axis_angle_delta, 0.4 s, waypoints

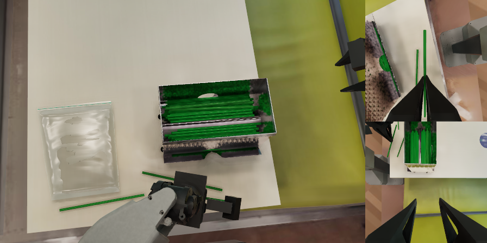R 529 -266 254, 9 44 -89, 100 -1 9, 48. L 346 22 57, 7 -28 -96, -96 25 -15, 4. Camera 305 96 844, 27 -8 -96, -10 -99 5

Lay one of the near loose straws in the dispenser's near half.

right gripper: 5.0
left position: 1.7 -0.9 8.6; rotation: -0.71 -0.42 0.57 8.4; gripper: 0.0
